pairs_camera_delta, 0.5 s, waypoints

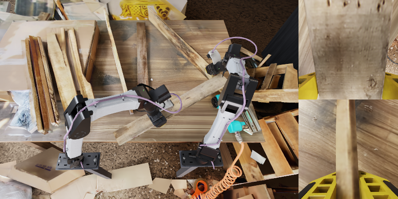R 361 -187 1006, -26 -9 96, 87 -46 19, 20. L 40 85 858, 27 41 87, 48 73 -49, 76. Camera 903, -1 -50 -87

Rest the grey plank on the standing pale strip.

R: position x=+9 y=-16 z=-7 rotation rx=-0.5 ry=-1.5 rz=+2.8 grip=-20 | L: position x=+1 y=-30 z=-20 rotation rx=-1.2 ry=+0.2 rz=+1.2 grip=-41
